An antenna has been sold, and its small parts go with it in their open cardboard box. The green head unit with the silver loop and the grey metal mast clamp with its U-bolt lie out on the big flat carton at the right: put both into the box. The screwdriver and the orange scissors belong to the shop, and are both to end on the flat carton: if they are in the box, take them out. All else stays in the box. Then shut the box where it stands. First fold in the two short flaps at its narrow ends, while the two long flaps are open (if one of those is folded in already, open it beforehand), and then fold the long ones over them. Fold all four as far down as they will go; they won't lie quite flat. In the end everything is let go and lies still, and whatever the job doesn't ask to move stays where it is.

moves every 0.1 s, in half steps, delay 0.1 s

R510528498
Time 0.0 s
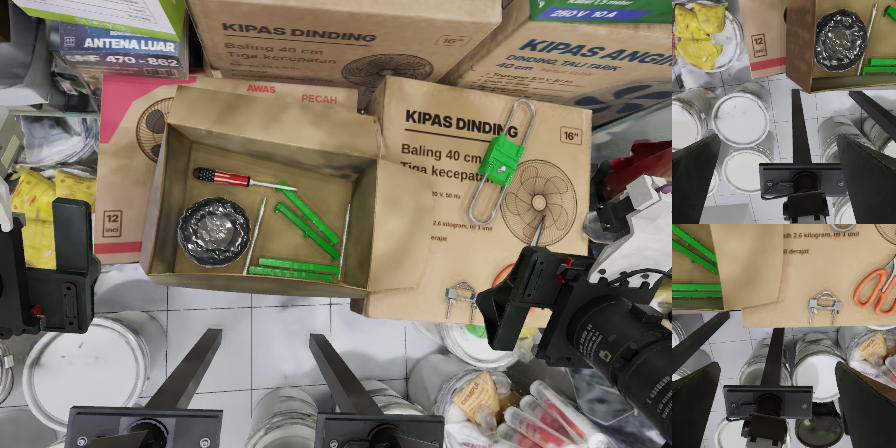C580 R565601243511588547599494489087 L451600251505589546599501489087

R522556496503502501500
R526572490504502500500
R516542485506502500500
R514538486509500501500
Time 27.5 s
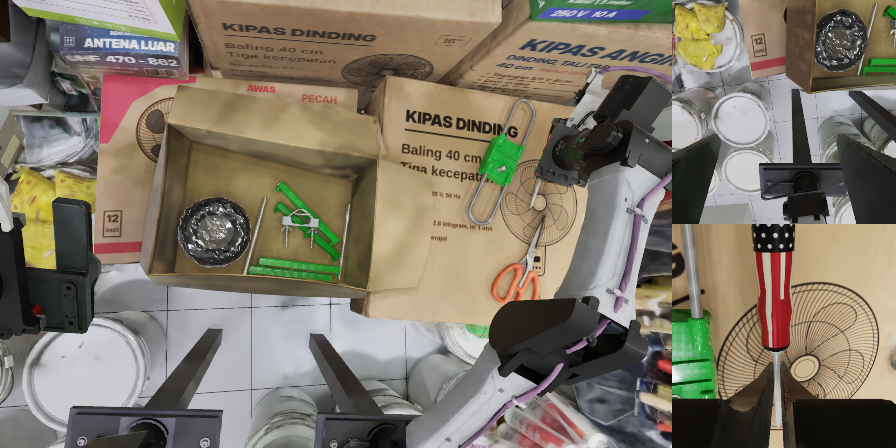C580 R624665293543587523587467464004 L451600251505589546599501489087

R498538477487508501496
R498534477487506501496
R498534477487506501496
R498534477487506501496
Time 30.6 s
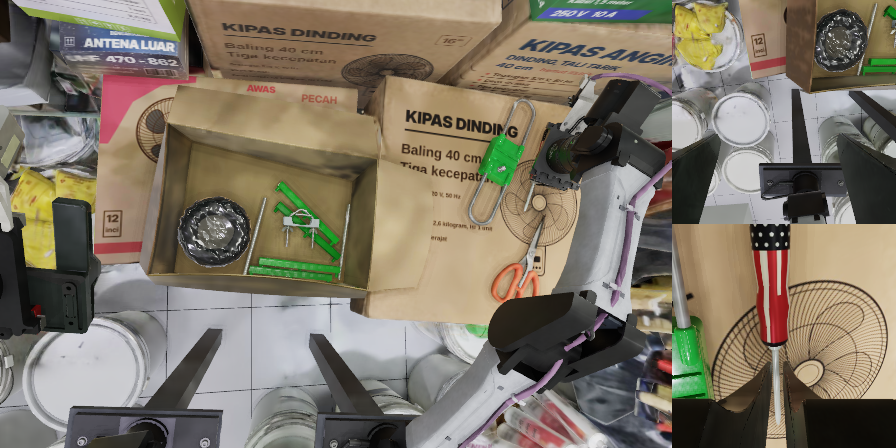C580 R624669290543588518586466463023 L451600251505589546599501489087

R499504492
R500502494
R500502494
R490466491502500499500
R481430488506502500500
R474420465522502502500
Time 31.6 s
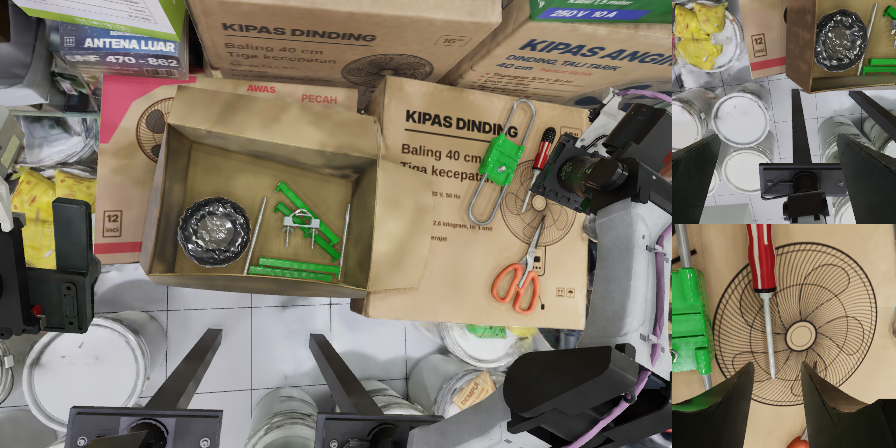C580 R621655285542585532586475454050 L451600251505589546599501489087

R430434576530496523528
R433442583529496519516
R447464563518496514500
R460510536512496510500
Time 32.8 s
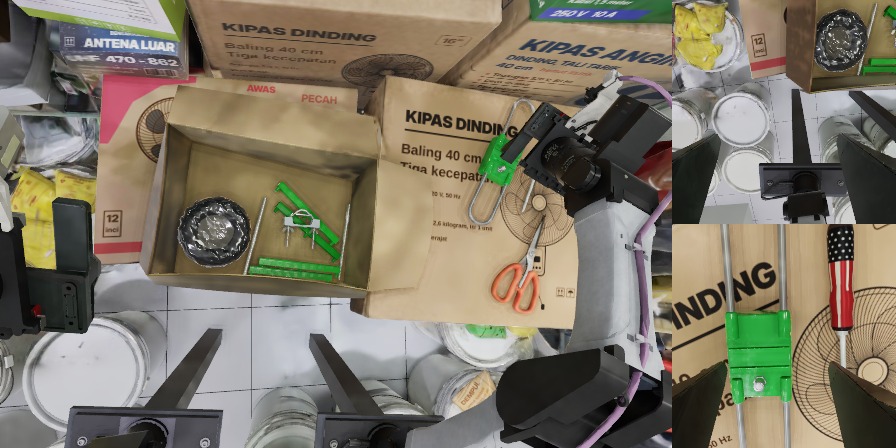C580 R611658298534580550587493451077 L451600251505589546599501489087

R473486502511494500500
R474480504510496498500
R475472503508496499500
R478466504506496500500
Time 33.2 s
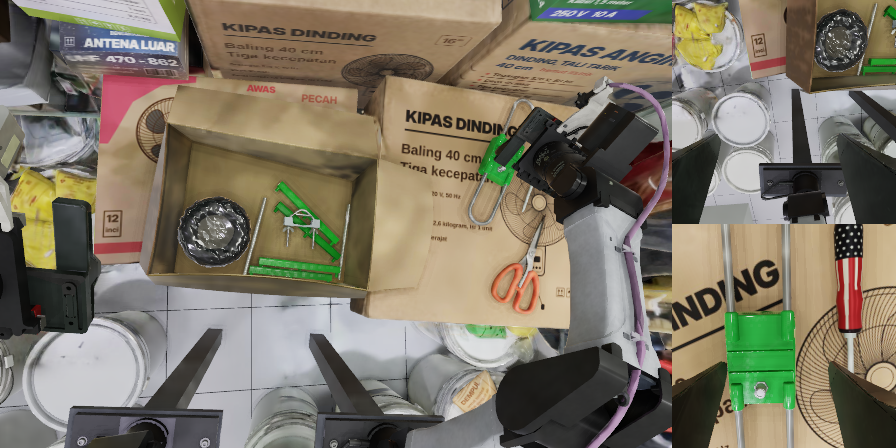C580 R610661298534579551587494451077 L451600251505589546599501489087

R482464503508496499500
R482464503508496499500
R482464503506496500500
R482464503506496500500
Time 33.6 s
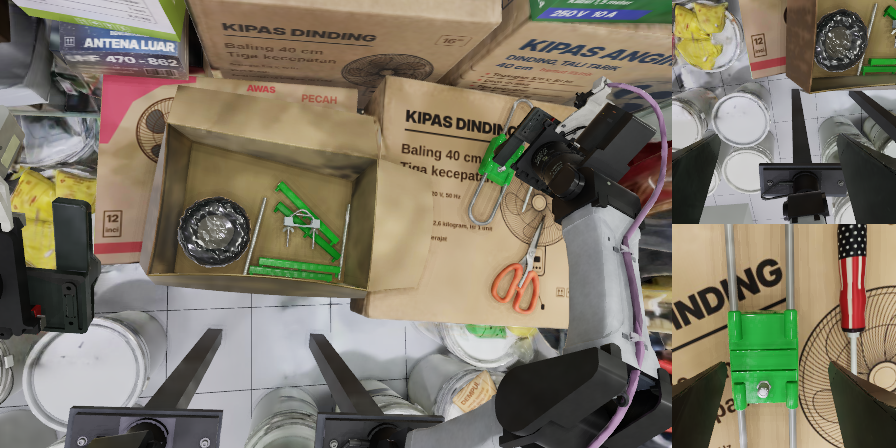C580 R609661298534579551587494451077 L451600251505589546599501489087

R482464505506496500500
R482466505506496500500
R482464505506496500500
R482466505506496500500
R482464505506496500500
R482464505506496500500
R484464504506496500500
R476470509508494499510
R469476514508494499510
R470488511506494500506
R472500506504496500500
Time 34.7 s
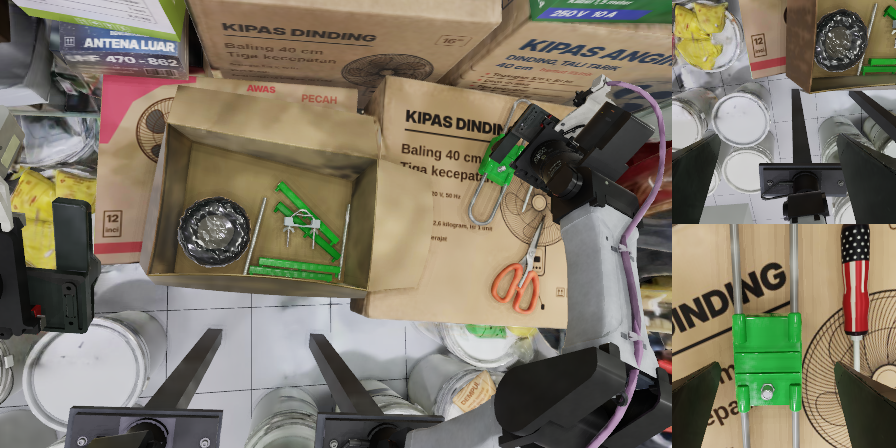C580 R608661300534578553588494452086 L451600251505589546599501489087

R481508501
R484514497
R484516497
R484512497
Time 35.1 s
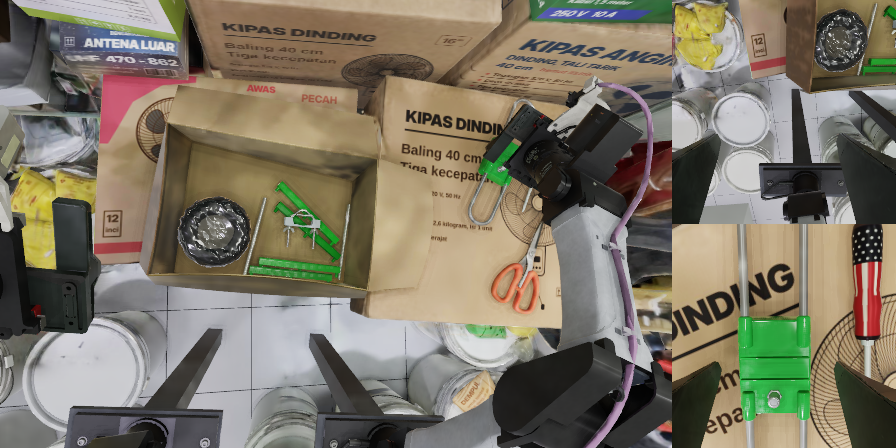C580 R608663300535577554587495452086 L451600251505589546599501489087

R486512497
R486516497
R487522494
R487522494
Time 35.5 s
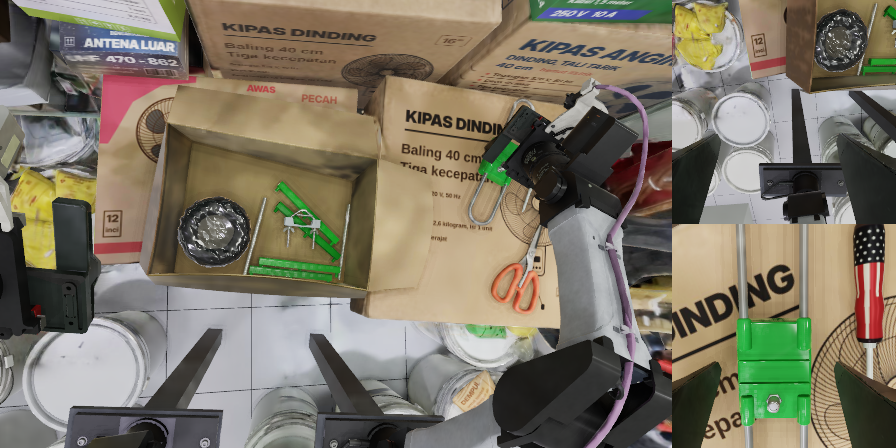C580 R608664301535576555587495452086 L451600251505589546599501489087

R489522493
R489522493
R489522493
R486524492
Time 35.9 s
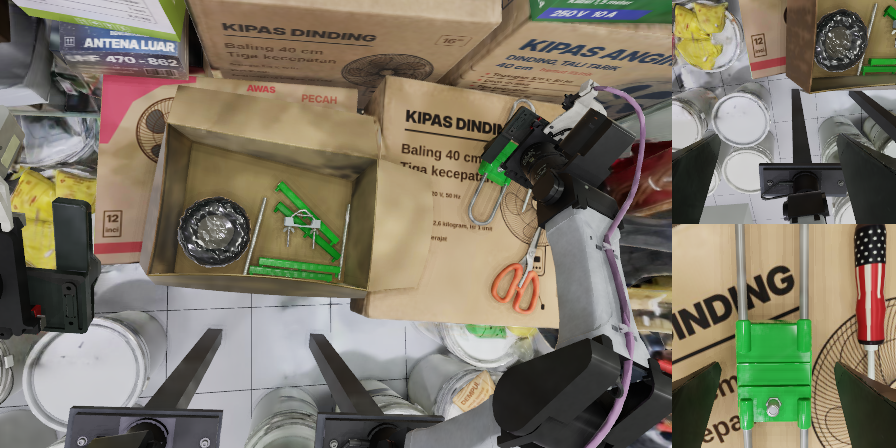C580 R608665301535575556587495452086 L451600251505589546599501489087

R485522493
R485522493
R485520493
R485518495
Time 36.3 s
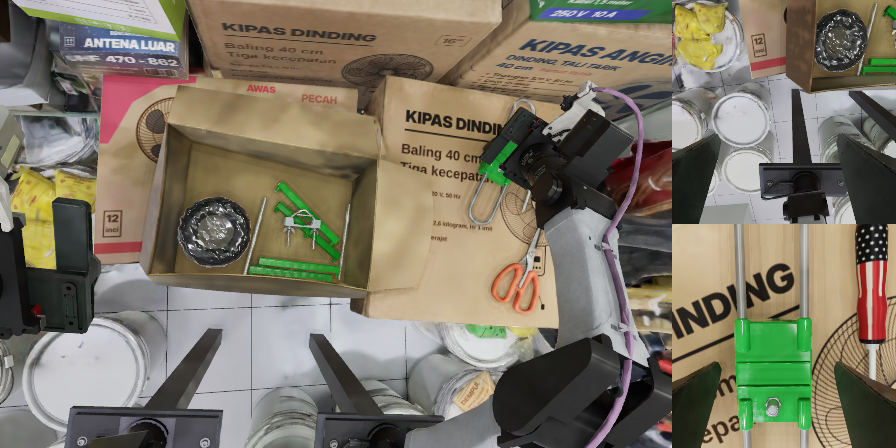C580 R608665300535575556587495452086 L451600251505589546599501489087

R487518494
R487518494
R485518495
R485518495
R485518495
R487518494
R487518494
R488516496
R488514496
R490514495
R490514495
R490514497
R490512497
R490512497
R490512497
R490512497
R490512497
R490512497
R492512497
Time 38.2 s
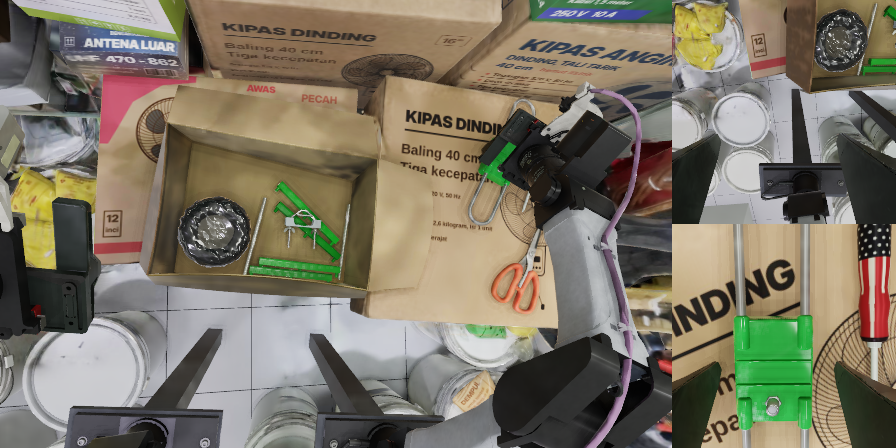C580 R607667300534576555588495452086 L451600251505589546599501489087

R495510498
R497506499
hold
hold
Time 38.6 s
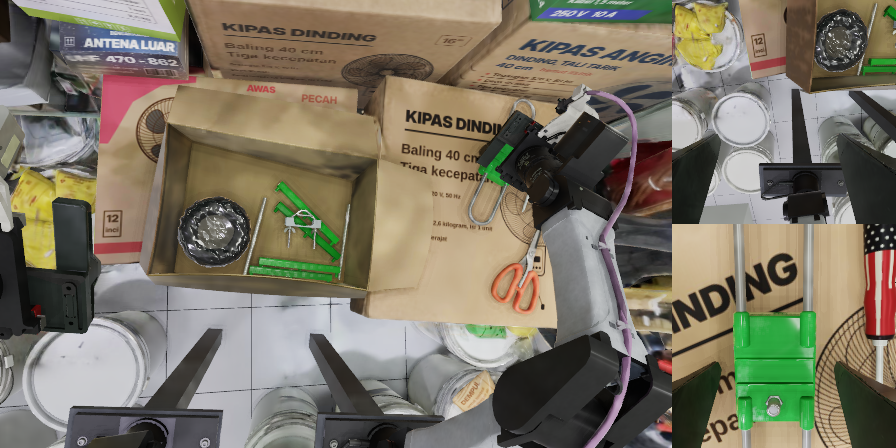C580 R607667300534577555588496452086 L451600251505589546599501489087

R498502501500500500460
R500500500500502500460
R500500500500502500460
R499500498499500498460
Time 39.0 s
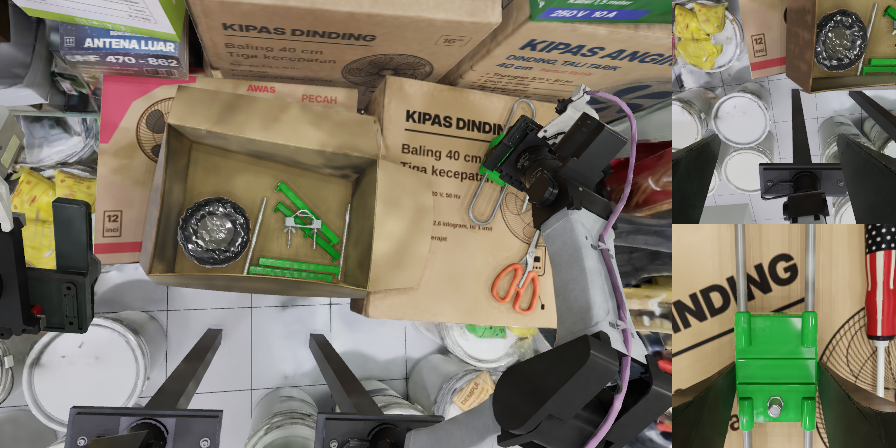C580 R607668300533577555588496452059 L451600251505589546599501489087

R499500498499500498460
R499500498499500498460
hold
hold
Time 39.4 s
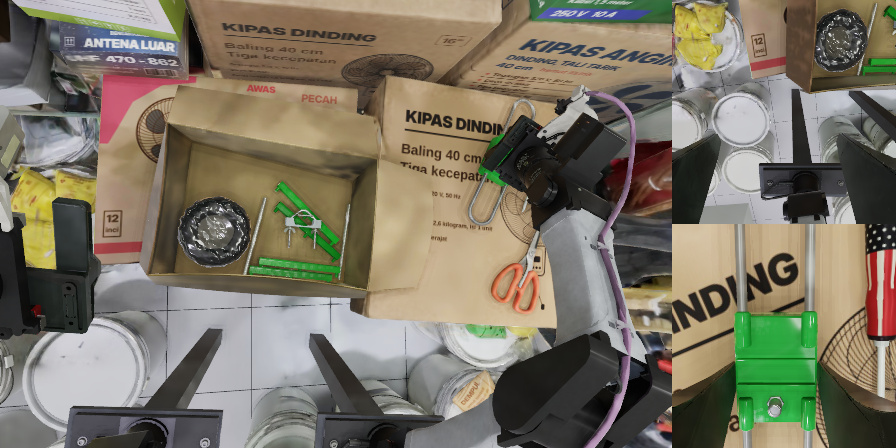C580 R607668299533577555588496453059 L451600251505589546599501489087

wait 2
R498462488502496499490
R495424476504490499490
R488416451509476495490
R480412437518464491490
R490422452520468490490
R472424466520464490490
